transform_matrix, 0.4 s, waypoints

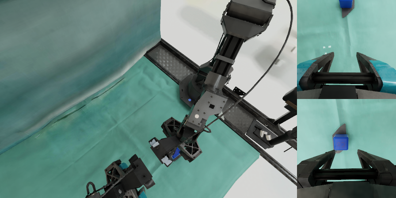R -91 -178 67, 2 15 -99, 99 -10 1, 56. L -83 4 84, -5 -47 -88, -99 11 0, 56. Camera -119 -17 689, 34 -31 -89, -68 -74 0
right matrix: 0.102 0.995 0.021 -0.091 0.983 -0.104 0.150 -0.178 0.151 0.005 -0.988 0.067; gripper: 0.056
left matrix: -0.099 -0.994 -0.052 -0.083 -0.878 0.112 -0.465 0.004 0.468 0.000 -0.884 0.084; gripper: 0.056

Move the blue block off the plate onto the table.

right matrix: 0.106 0.994 0.021 -0.105 0.981 -0.108 0.163 -0.170 0.165 0.004 -0.986 0.070
left matrix: -0.099 -0.994 -0.046 -0.081 -0.883 0.109 -0.457 0.006 0.459 -0.005 -0.888 0.079
